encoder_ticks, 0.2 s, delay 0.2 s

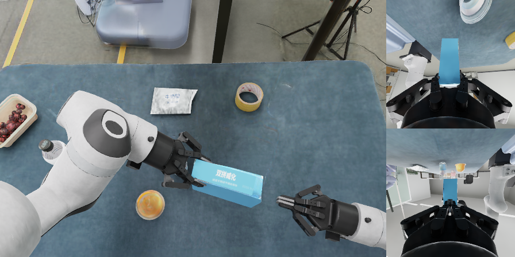R joints -28 14 -17 -154 63 81 -36, 306 -237 183, 29 96 -1, -96 29 1, 1. L joints -6 -5 -10 -144 -64 116 -92, 369 -35 232, -23 -77 -60, 96 -29 1, 43. Camera 199 -28 871, 41 2 -91, 0 -100 -2
1728,2213,1856,293,2767,2972,1640,1,1983,1994,1930,414,1317,3368,1005,43

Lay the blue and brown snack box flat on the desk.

1725,2213,1858,293,2767,2972,1639,0,1984,1989,1932,411,1319,3361,1000,3
